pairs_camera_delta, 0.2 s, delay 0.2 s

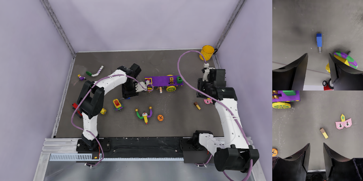R 363 12 859, 6 -14 99, 100 1 -6, 28. L -64 26 1019, 12 47 88, 7 88 -48, 43. Camera 954, -4 -49 -87

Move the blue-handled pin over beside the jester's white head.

R: rotation rx=-0.1 ry=+0.0 rz=+0.0 grip=+1 | L: position x=+5 y=+13 z=+22 rotation rx=+1.8 ry=+0.2 rz=-3.4 grip=-5
